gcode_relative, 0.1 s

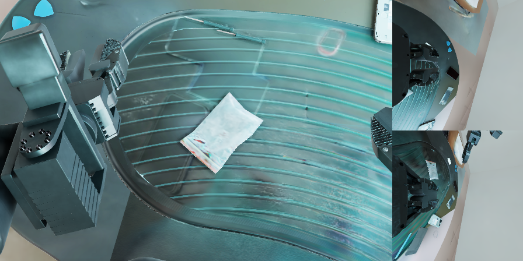R 337 -221 156, 80 48 -36, 52 -85 3, 0. L 427 148 162, 78 4 -63, 19 -97 17, 20. Camera 147 3 838, 26 2 -97, -1 -100 -2

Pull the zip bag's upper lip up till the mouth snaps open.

T1 G91 G1 X-3.7 Y7.7 Z-6.0 A-0.8 B0.6 C1.1 S0.0
T2 G91 G1 X-5.1 Y-6.9 Z-5.1 A-1.2 B2.5 C1.7 S18.9
